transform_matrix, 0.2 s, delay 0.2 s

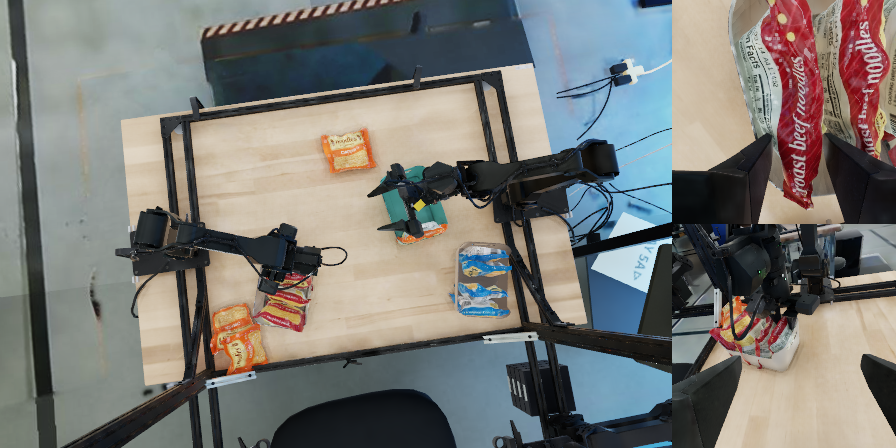R -18 -54 252, -16 91 -37, 98 10 -18, 79. L -84 203 90, 0 4 -100, -89 45 2, 33. Camera -209 74 1448, 15 -2 -99, -15 -99 0
right matrix: 0.128 0.979 -0.157 -0.018 0.392 0.095 0.915 -0.054 0.911 -0.179 -0.372 0.252; gripper: 0.079
left matrix: -0.447 -0.895 -0.001 -0.084 -0.894 0.447 0.035 0.203 -0.031 0.016 -0.999 0.090; gripper: 0.033

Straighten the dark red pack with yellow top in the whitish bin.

right gripper: 0.080
left matrix: -0.447 -0.895 0.000 -0.084 -0.894 0.446 0.041 0.203 -0.036 0.019 -0.999 0.083; gripper: 0.021
